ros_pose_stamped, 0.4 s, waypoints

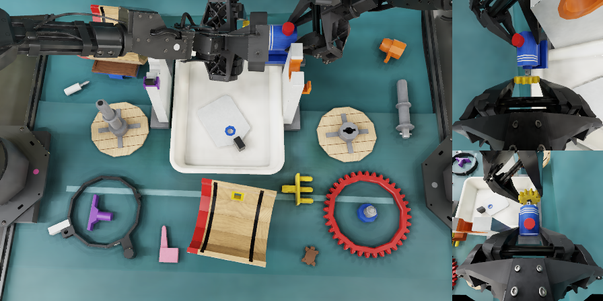R 278 -108 101, 0 70 -71, 100 1 1, 46. L 279 -13 99, 52 -50 -69, -80 -1 -60, 57. Camera -176 0 785, 30 2 -95, 3 -100 -1
right_pose: {position: {x: 0.2778, y: -0.1081, z: 0.1011}, orientation: {x: -0.650, y: -0.658, z: -0.270, w: 0.267}}
right_gripper: {position: 0.0456}
left_pose: {position: {x: 0.2789, y: -0.0135, z: 0.0994}, orientation: {x: -0.592, y: 0.703, z: -0.392, w: 0.043}}
left_gripper: {position: 0.0575}

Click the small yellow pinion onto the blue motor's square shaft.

right_pose: {position: {x: 0.2783, y: -0.1069, z: 0.1029}, orientation: {x: -0.647, y: -0.659, z: -0.272, w: 0.269}}
right_gripper: {position: 0.0337}
left_pose: {position: {x: 0.2790, y: -0.0136, z: 0.0986}, orientation: {x: -0.591, y: 0.701, z: -0.397, w: 0.042}}
left_gripper: {position: 0.0464}
